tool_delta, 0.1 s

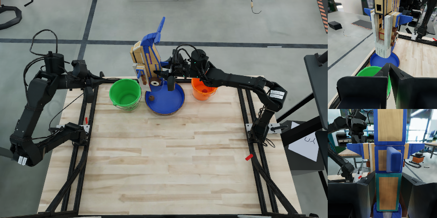R -42 688 524, -99 6 15, 15 0 99, 31. L -267 684 461, 84 43 32, 37 -3 -93, 0. Camera 1021, -1 90 43, 100 2 0

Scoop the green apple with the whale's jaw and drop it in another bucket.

R505500549507499499485 L500500500500500500501
